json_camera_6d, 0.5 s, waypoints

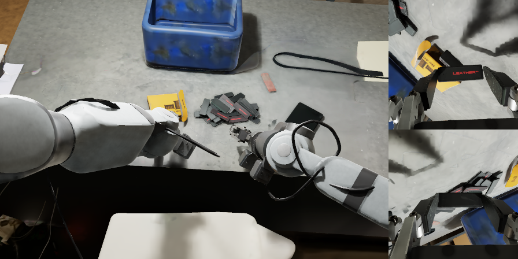R 136 9 940, -21 -17 96, -90 -36 -26, 62. L -88 -2 951, -5 -5 100, -56 83 1, 62. Camera 850, 4 -55 -83
{"right": {"position": [0.136, 0.009, 0.940], "rotation": [-0.392, 0.916, 0.078, -0.896, -0.362, -0.256], "gripper": 0.062}, "left": {"position": [-0.088, -0.002, 0.951], "rotation": [0.828, 0.556, 0.073, -0.558, 0.830, 0.012], "gripper": 0.062}}

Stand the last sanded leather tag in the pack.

{"right": {"position": [0.131, 0.013, 0.942], "rotation": [-0.293, 0.947, 0.132, -0.939, -0.259, -0.225], "gripper": 0.052}, "left": {"position": [-0.089, -0.006, 0.961], "rotation": [0.558, 0.823, 0.108, -0.822, 0.566, -0.059], "gripper": 0.051}}
